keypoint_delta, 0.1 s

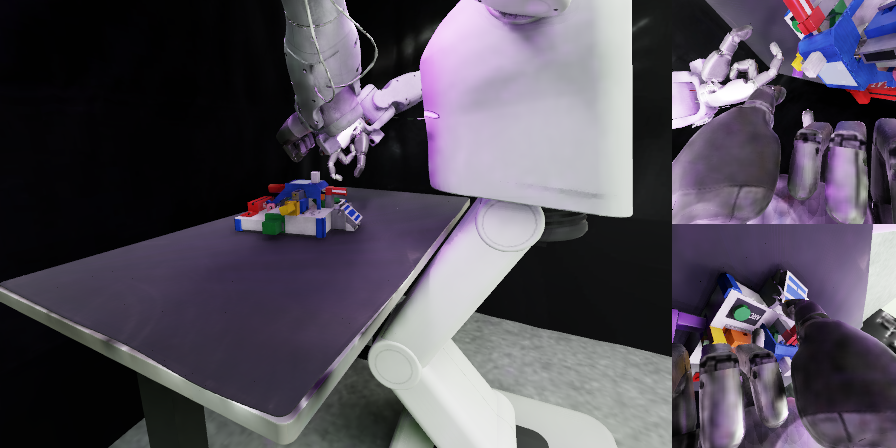R 35 120 961, 15 92 -35, 94 -24 -23, 36, tips -41 -72 200, -37 -115 199, -18 -75 99, 1 -78 90, 19 -87 80. L -58 51 856, 20 70 68, -96 2 26, 35, tips -46 74 198, -44 118 198, -17 75 101, 3 76 93, 21 82 84. Camera 243, 0 26 97, 100 0 0

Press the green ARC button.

R500494500496502501504500499t500499500i500501500 L499498498495501501504501498t500500500m500500500r500500500
